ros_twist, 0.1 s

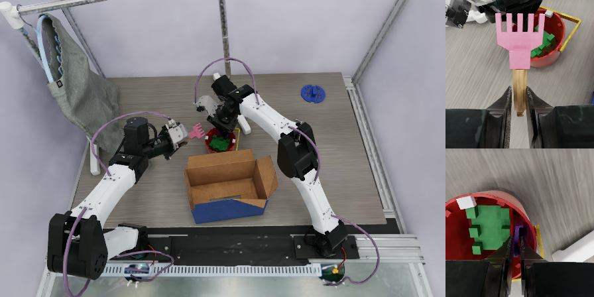R 413 26 72, 14 40 -90, 93 -36 -2, 7. L 317 158 168, 56 -74 -38, -83 -46 -32, 14. Camera -175 17 950, 51 1 -86, -1 -100 -2

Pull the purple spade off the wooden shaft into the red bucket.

right_twist: {linear: {x: -0.005, y: -0.001, z: -0.030}, angular: {x: -0.01, y: 0.05, z: 0.00}}
right_gripper: {position: 0.000}
left_twist: {linear: {x: 0.000, y: 0.000, z: 0.000}, angular: {x: 0.00, y: 0.00, z: 0.00}}
left_gripper: {position: 0.000}
